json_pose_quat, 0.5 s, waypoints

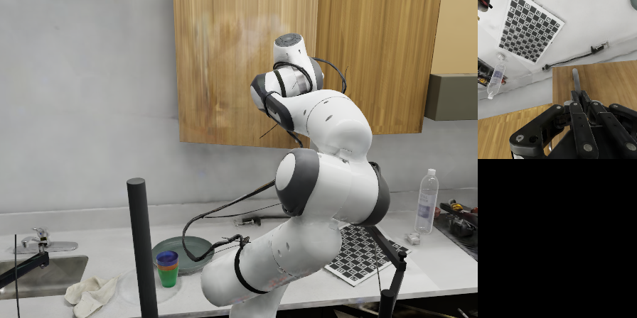R 369 -311 583, 47 -38 -80, 64 77 1, 9. Camera -786 341 907, 88 -35 -32, -36 -93 0
{"arm": {"position": [0.369, -0.311, 0.583], "rotation": [0.301, 0.323, 0.891, -0.104], "gripper": 0.009}}

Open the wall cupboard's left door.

{"arm": {"position": [0.308, -0.252, 0.581], "rotation": [0.298, 0.336, 0.886, -0.113], "gripper": 0.000}}
